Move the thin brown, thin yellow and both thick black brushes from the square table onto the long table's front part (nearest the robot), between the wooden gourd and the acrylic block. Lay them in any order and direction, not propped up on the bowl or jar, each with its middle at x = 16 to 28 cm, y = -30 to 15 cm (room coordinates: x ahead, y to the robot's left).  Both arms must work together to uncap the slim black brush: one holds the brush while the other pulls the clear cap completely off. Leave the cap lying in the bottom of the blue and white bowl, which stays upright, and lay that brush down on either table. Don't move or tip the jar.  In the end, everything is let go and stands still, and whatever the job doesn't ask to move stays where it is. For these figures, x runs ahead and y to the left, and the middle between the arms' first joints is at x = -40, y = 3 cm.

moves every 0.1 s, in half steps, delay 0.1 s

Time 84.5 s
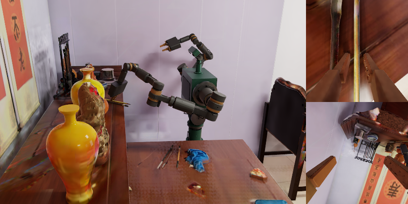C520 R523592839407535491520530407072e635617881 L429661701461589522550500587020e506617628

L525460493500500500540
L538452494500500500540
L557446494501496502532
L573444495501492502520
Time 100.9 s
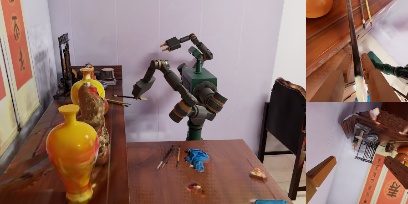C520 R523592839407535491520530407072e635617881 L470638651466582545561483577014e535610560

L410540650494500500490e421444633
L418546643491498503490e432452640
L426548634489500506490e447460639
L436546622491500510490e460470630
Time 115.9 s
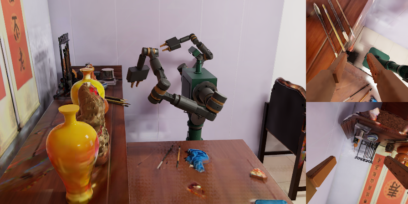C520 R523592839407535491520530407072e635617881 L471632688476589538585500553030e511606600

L504494494
hold
hold
L498510490498502501500e500506494
L496536465494508502500e497526474
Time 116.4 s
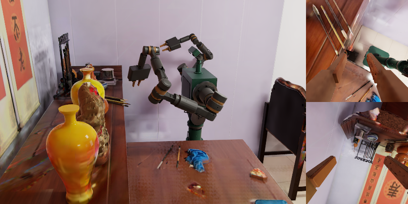C520 R523592839407535491520530407072e635617881 L472631687476589539586501551030e512609595

L495572434488516502500e496554448
L498610403482524502500e499580428
L509640379480530503500e509602407
L527662364477536502500e526618397
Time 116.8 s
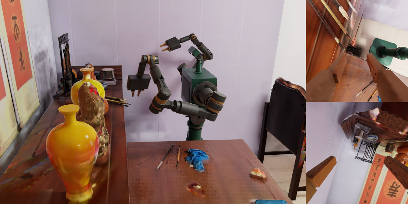C520 R523592839407535491520530407072e635617881 L472652668479593531594509534030e514622583

L549674354472540500500e544624394
L576678353471542496500e564622396
L599670357472544493500e582616399
L615656366474546493500e596602407
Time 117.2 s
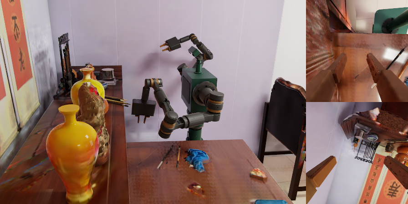C520 R523592839407535491520530407072e635617881 L487688638488598516599513499030e525645562

L625634382477544489500e603584420
L625608401481540488500e599564434
L614580422483534489500e588544449
L589554442488524492500e570528464
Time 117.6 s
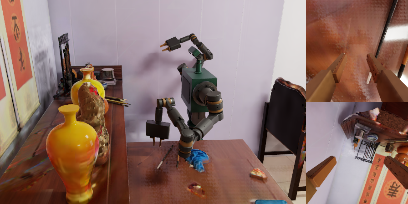C520 R523592839407535491520530407072e635617881 L512711616497600503594504467030e543660548

L552530468494514496500e543514478
L521512488e516506492
L503502497
hold
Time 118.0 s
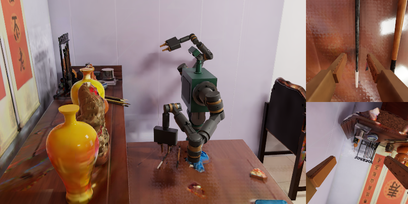C520 R523592839407535491520530407072e635617881 L518715612499600500592501461030e550663544

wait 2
L500510500
L499522498
L501526497
L501526497
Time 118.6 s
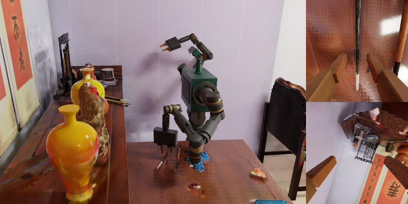C520 R523592839407535491520530407072e635617881 L518719612499600500592501461030e551664544

L501522497
L501520497
L500514500
L502510499
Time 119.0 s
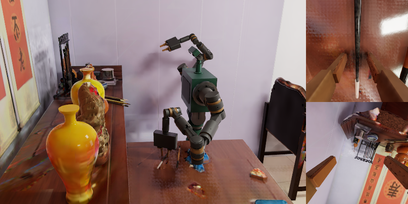C520 R523592839407535491520530407072e635617881 L518723611499600500592501461030e552665544

L502504499499500498470
L500500500499500498470
L498500501500500500479
L500500500500500500491
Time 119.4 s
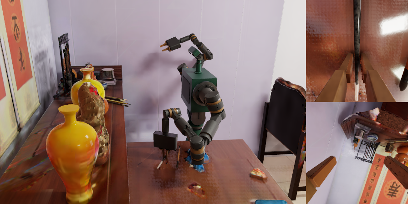C520 R523592839407535491520530407072e635617881 L518723611500600500592500462006e552666544

L502500499500500500495
L500500500500500500495
L500500500500500500495
L499484503
L498468507
L491452521499508503495
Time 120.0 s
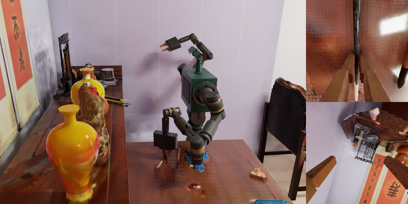C520 R523592839407535491520530407072e635617881 L518720611500600500592500461006e550664545

L486442533497514503495
L486446537495524504495
L486454537491534505495
L487462535492536507495
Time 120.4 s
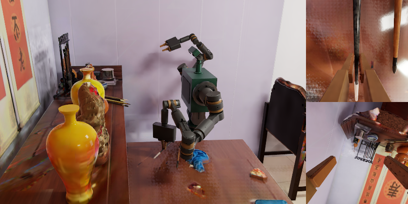C520 R523592839407535491520530407072e635617881 L516709618498600496584500446006e539660551

L488466532492536507495
L490470529492536507495
L490470531495538508495
L490470531495536508495
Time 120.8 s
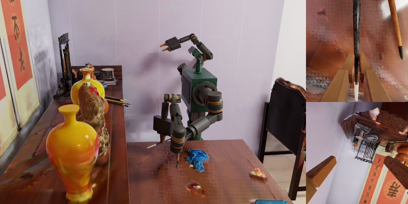C520 R523592839407535491520530407072e635617881 L514703625490599492566501425006e529655558

L488472532495536508495
L488472532495536508495
L489472534495536508495
L489472534495536510495
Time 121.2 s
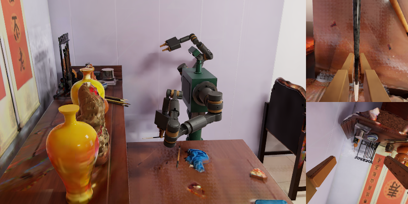C520 R523592839407535491520530407072e635617881 L511697631482598492544500410006e522651565

L489472534495536510495
L489472534497536510495
L489472534498536511495
L489474534500534511495
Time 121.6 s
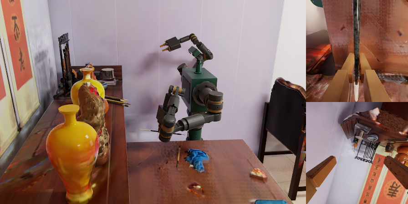C520 R523592839407535491520530407072e635617881 L509691638473596495518500402006e518647570

L489474534500534511495
L489474534500536511495
L490474536500536511495
L490476536502536510495
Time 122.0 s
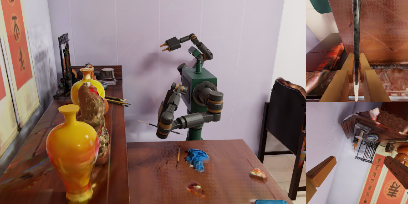C520 R523592839407535491520530407072e635617881 L506686646466594503491500400006e516645573

L490476536502536510495
L489476534503534509495
L489474534503534509495
L489476534503534509495
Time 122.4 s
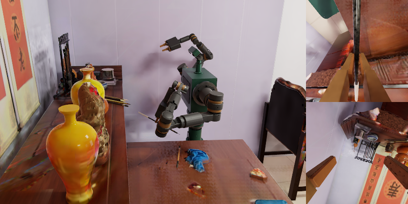C520 R523592839407535491520530407072e635617881 L505681653462591514467500406006e515644574

L490476536503534509495
L490476536505534509495
L490476536507536508495
L489478534507534508495
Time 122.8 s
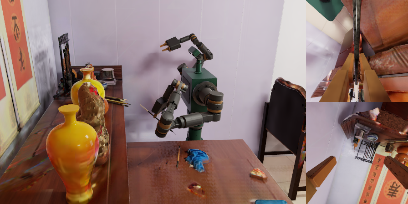C520 R523592839407535491520530407072e635617881 L502675662461587530439500420006e516646573

L491478533507534506495
L493482528506528504495
L493484522506522504495
L496492512503512503495
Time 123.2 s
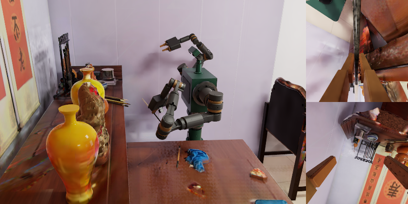C520 R523592839407535491520530407072e635617881 L500671668465584542423500436006e516648572

hold
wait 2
R500496500e501494497
R497488497506500500500e504480488
R488478492516500498500e506456476
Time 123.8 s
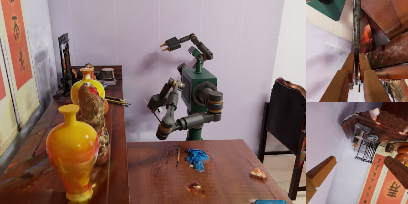C520 R522591839407535492520532407072e635614879 L500671668465584542423500437006e517649572

R481468484523500498500e504434464
R471462474529500498500e502416452
R462456461537498497500e493398441
R450454444545494494500e480384428
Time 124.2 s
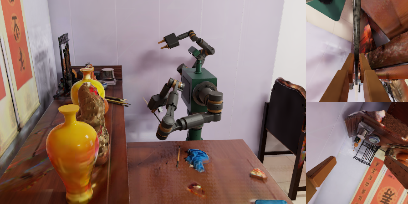C520 R517583833407537498522551417072e634598870 L500671668465584542423500437006e517649572

R436456424550488492500e463374418
R420464399554484491500e445370407
R406480377558478489500e424370398
R397502353561470486500e404378388
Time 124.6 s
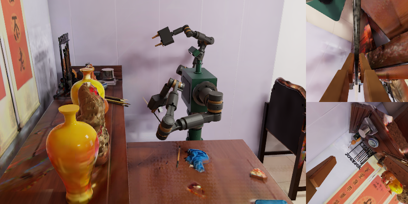C520 R500574813409542503534578447072e623573851 L500671668465584542423500437006e517649572

R392528329562464484500e384390383
R393558309560456482500e368406378
R404590292556450479500e359428377
R421618284552446479500e352450376
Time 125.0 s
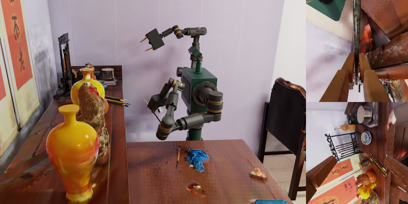C520 R478584773415552495552585499072e598554827 L500671668465584542423500437006e517649572

R445642282545442477500e351474378
R472658284539442477500e355494385
R501666293532442476500e364512390
R528666309525442476500e377528398
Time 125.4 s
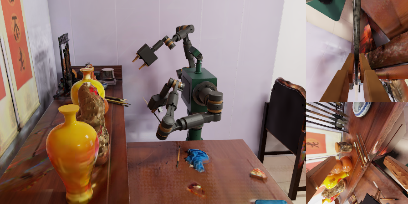C520 R471615727430568479554570547072e569550803 L500671668465584542423500437006e517649572

R548652329517446477500e395536411
R562636351511452479500e410542422
R567612375506460483500e427542435
R563588404505468485500e447536449
